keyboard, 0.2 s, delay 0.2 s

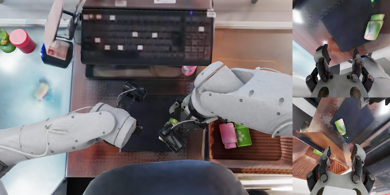R 111 754 130, -18 98 -7, -66 -7 75, 66. L -57 850 127, 10 98 16, 89 -1 -46, 73. Camera 958, 0 97 24, 100 0 0

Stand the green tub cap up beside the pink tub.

R> d49 f9 s9 k3 e7 j5 z44 L> d31 f7 s4 k3 j2
